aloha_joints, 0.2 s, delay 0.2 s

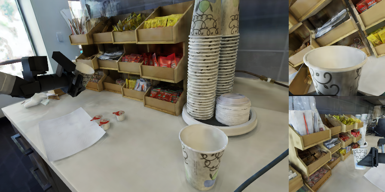R joints 19 104 66 29 3 34, 516 190 109, 95 26 -15, 14 -83 -54, 66. Camera 206 -502 320, 67 63 -39, 66 -75 -10
[0.327, 1.814, 1.155, 0.503, 0.059, 0.587, 0.89]

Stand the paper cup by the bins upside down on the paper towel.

[0.266, 1.697, 1.249, 0.078, -0.046, 0.918, 0.86]
